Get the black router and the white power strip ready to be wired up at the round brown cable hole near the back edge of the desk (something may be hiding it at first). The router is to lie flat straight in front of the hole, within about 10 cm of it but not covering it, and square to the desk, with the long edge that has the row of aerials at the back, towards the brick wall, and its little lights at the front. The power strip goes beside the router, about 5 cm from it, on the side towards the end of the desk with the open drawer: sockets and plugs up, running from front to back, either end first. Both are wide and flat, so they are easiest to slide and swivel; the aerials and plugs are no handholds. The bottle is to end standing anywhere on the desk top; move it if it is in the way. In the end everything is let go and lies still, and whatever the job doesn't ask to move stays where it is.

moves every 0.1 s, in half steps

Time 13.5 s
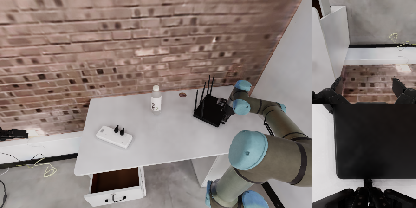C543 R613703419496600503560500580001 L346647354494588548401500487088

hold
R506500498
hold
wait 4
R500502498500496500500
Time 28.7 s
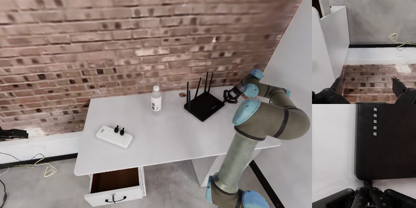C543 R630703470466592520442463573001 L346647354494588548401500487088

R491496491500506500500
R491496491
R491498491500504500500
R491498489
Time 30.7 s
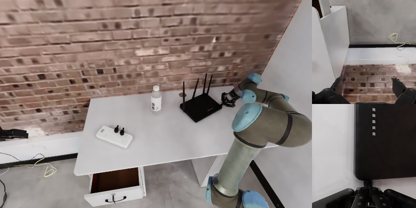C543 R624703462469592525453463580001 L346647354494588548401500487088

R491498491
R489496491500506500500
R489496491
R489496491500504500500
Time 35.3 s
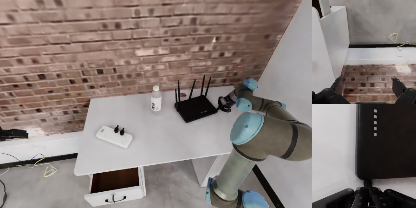C543 R614702451474592530466462586001 L346647354494588548401500487088

R490502493498504500500
R490502495498504500500
R492502493500506500500
R492502493
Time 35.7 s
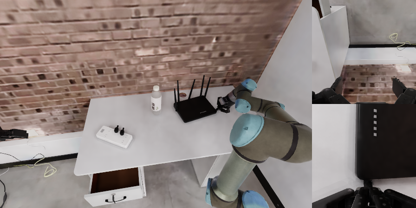C543 R612702450475592530468462587001 L346647354494588548401500487088

R492502493500504500500
R490500495498504500500
R490500493
R490502493500504500500
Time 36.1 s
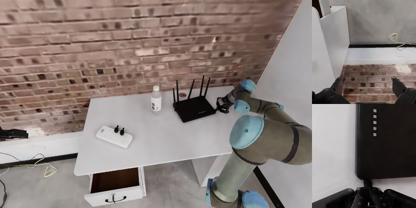C543 R610702448475592531470463588001 L346647354494588548401500487088

R492502493500504500500
R490502495500506500500
R490502493
R490502493500504500500
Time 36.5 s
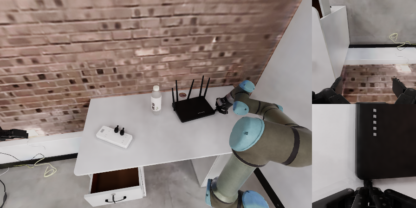C543 R609702447476592531473463589001 L346647354494588548401500487088

R500500500500500500500
R500500500
R506498504
hold
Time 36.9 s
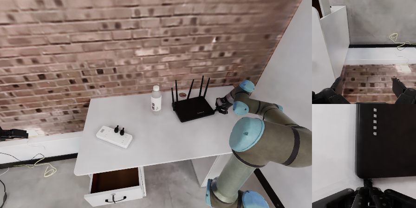C543 R609702447476592531473463589001 L346647354494588548401500487088

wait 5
R500502502
R498504504
R496506506
R496504504
hold
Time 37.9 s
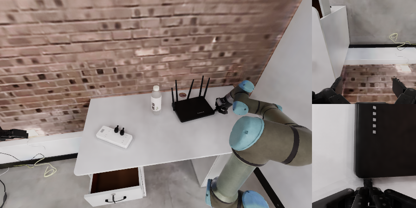C543 R609703448476592531473463589001 L346647354494588548401500487088

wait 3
R498498498
R494498498
R492500497
R492500495500502500500
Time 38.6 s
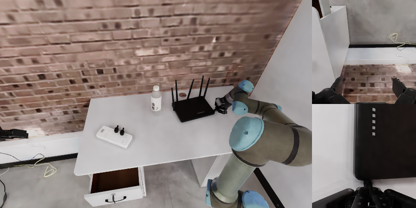C543 R608703448476592532473463589001 L346647354494588548401500487088

R494500492
R492500493500504502500
R492500495
R490500495500504502500
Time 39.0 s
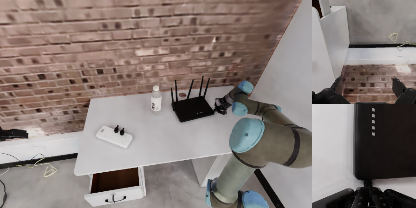C543 R607703447477592532475462589001 L346647354494588548401500487088

R492500493
R492502493
R492502493498502500500
R490502495
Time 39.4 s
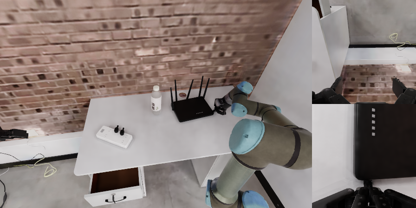C543 R606703446477592533476462590001 L346647354494588548401500487088

R490502493498504500500
R492500495
R492502493
R492500495500502500500
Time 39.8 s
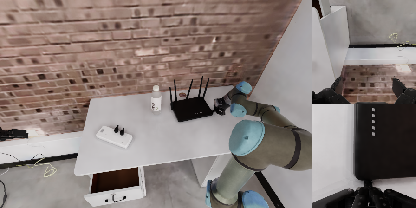C543 R605703445478592533478463590001 L346647354494588548401500487088

R490500493
R490500495500504500500
R492500495
R492502495
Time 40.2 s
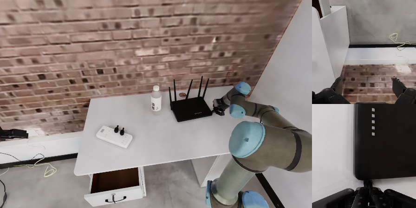C543 R603703445479592533480463590001 L346647354494588548401500487088

R492502493500502500500
R490502493
R490500493500504502500
R490500495
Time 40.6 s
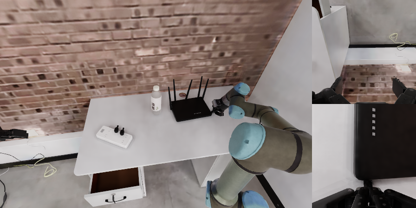C543 R602703444479592534481462591001 L346647354494588548401500487088

R492500495500504502500
R492502495
R492502493
R490502493498502500500
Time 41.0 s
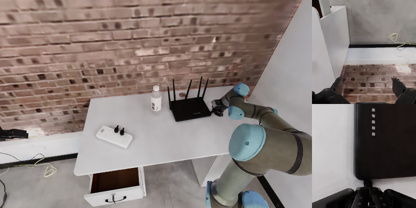C543 R601703443479592534483462591001 L346647354494588548401500487088

R490500495
R490502495500504500500
R492500495
R492500495
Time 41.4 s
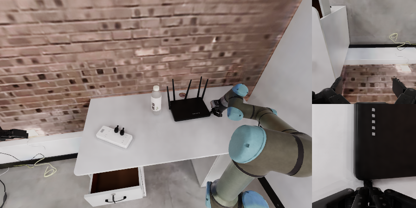C543 R600703442480592535485462591001 L346647354494588548401500487088

R494500496
R496502496
R504498498
R510496499
R516486501
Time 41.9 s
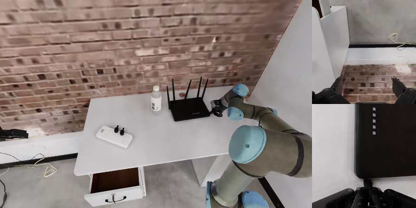C543 R600702442480592535485462591001 L346647354494588548401500487088

R518476503
R512480501
R510480501
R510478501
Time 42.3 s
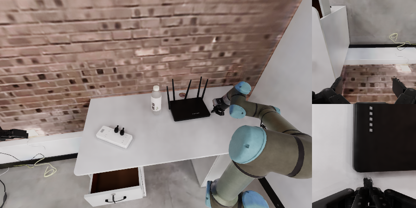C543 R602699443480592535485462591001 L346647354494588548401500487088

R510480501
R510480499500502500540
R510476499500502500540
R512468501500502500540
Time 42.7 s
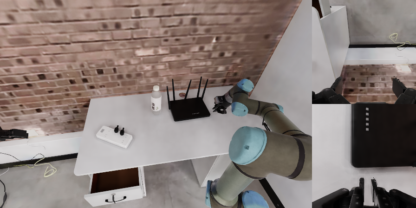C543 R604695443480592535485462591020 L346647354494588548401500487088

R512470501500500500540
R512470501500500500540
R512470501500500500540
R512468501500500500535
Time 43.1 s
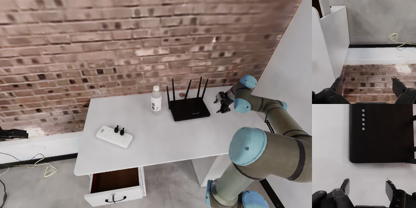C543 R606689443480592535486462592072 L346647354494588548401500487088

R512468501500500500522
R508480502500500500509
R504492500
hold
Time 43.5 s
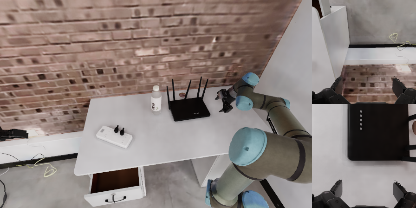C543 R608686443480592535486462592088 L346647354494588548401500487088

hold
L505496510
L518482537502504500500
L543464577504508502500
L572448620506512504500
L604440654508514503500
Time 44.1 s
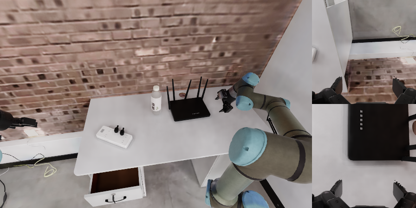C543 R608686443480592535486462592088 L355640369495586551400499492088

L639436680510516503500
L676442695512518501500
L715452703514520501500
L749468697514520501500
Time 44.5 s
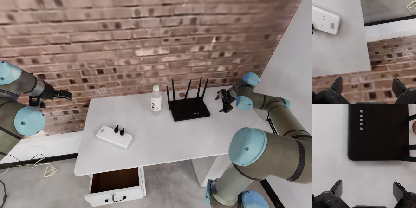C543 R608686443480592535486462592088 L389629405501582558400498504088

L670484622508514502500
L687498609508514500500
L727508610510516497500
L702510594510512497500
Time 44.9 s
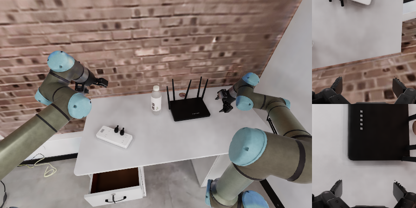C543 R608686443480592535486462592088 L428629427507578562401498514088

L699522572508512498500
L724532562510514497500
L700530552508512498500
L678536531508510498500
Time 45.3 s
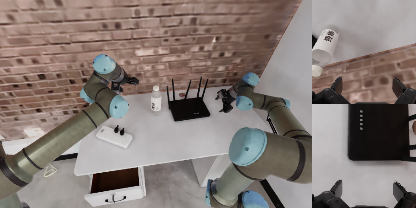C543 R608686443480592535486462592088 L463633437513574566402499521088

L682540521508510498500
L726552518508514498500
L667546506506510498500
L602530500504506498500
